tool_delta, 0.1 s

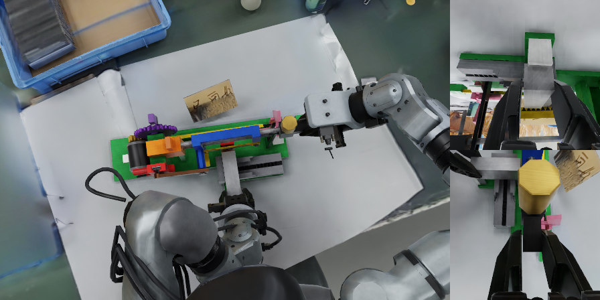R 137 696 165, -64 76 -10, -14 0 99, 16. L 17 769 57, -6 84 53, -99 2 -14, 26. Camera 824, 0 98 18, 100 0 0

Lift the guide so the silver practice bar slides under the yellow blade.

R497498504502503500484 L500500500500500500474
